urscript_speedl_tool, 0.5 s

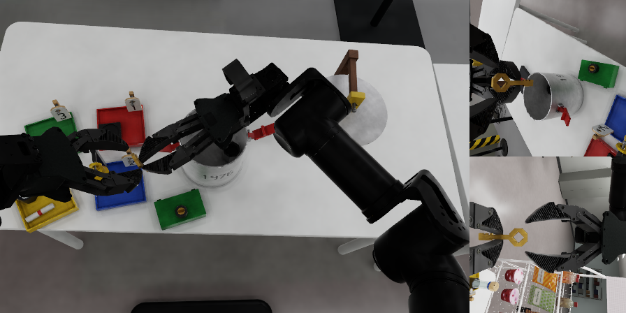R -96 644 236, -84 17 -52, -53 0 85, 7. L -118 599 222, 58 73 36, -52 -1 85, 40. Camera 962, 8 93 36, 100 -8 0

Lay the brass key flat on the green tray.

speedl(in_tool([0.000, 0.000, 0.000, 0.00, 0.00, 0.00]), a=5) # right
rq_move(255) # right
speedl(in_tool([0.001, 0.000, 0.019, 0.00, 0.01, -0.02]), a=5) # left
rq_move(255) # left
